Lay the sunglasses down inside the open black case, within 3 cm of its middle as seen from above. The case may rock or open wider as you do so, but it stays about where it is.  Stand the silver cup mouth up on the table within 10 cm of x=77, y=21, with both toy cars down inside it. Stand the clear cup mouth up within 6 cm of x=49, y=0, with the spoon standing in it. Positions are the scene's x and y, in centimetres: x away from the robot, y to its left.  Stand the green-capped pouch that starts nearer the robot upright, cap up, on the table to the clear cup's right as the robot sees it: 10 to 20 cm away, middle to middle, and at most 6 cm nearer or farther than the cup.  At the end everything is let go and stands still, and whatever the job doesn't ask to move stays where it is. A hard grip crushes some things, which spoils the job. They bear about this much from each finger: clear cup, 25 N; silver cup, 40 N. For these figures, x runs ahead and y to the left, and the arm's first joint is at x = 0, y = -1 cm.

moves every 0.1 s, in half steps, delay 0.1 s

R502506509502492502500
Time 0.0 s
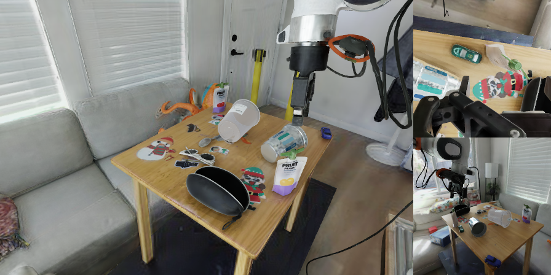C532 R554566370503598479451483414088e655498324

R504510519505482503500
R506514528507474506500
R507518536509470506500
R508520539509470508500
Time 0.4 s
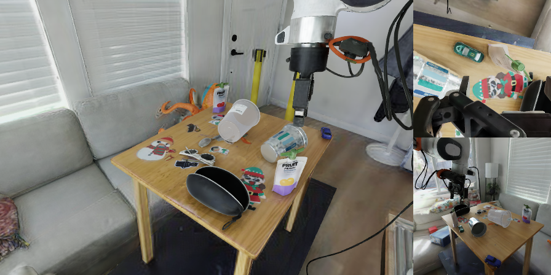C532 R555568372504598481460484410088e656498324

R508520540509470508500
R508520540508468510500
R508520539510468510500
R508518539510468510500
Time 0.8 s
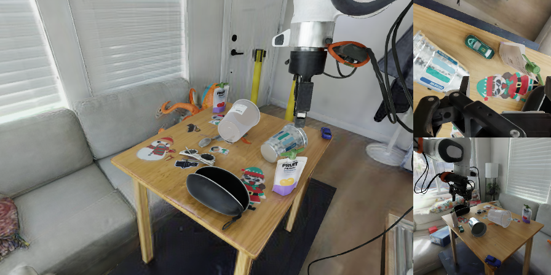C532 R556570378503599484474485405088e656498324

R509518537510468510500
R509516535508468510500
R510516533508468510500
R511516533508468512500
